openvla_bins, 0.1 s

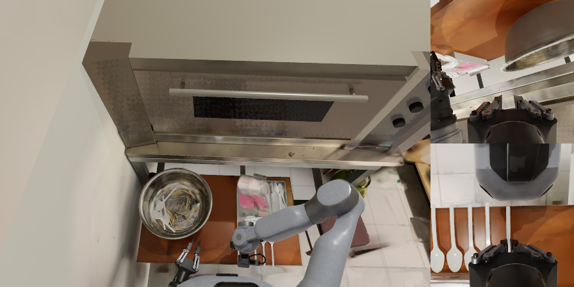R 105 472 1216, -3 45 89, -100 -4 -2, 6. L -75 389 1074, 32 -68 65, -89 -46 -4, 24. Camera 1316, 2 -50 -87

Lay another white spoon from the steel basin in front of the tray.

128 129 130 128 128 128 0 128 128 128 128 128 128 70
